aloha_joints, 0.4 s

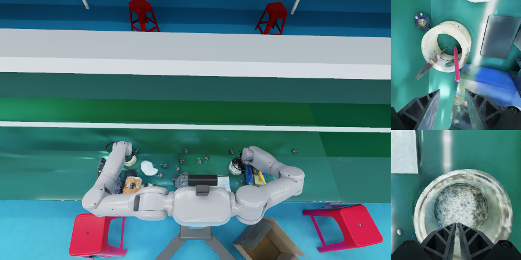R joints -34 -28 -9 -86 10 19 44, 330 -298 54, 1 12 -99, 100 -1 0, 2. L joints -91 20 108 -92 35 21 -68, 352 520 168, 16 34 -93, -97 -10 -20, 30. Camera -119 41 1436, 48 -2 -88, 0 -100 2
[-1.591, 0.353, 1.879, -1.613, 0.618, 0.364, -1.194, 0.36, -0.601, -0.490, -0.151, -1.498, 0.178, 0.331, 0.767, 0.03]

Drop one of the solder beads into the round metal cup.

[-1.591, 0.353, 1.879, -1.613, 0.618, 0.364, -1.194, 0.36, -0.606, -0.491, -0.154, -1.501, 0.180, 0.329, 0.761, 0.00]
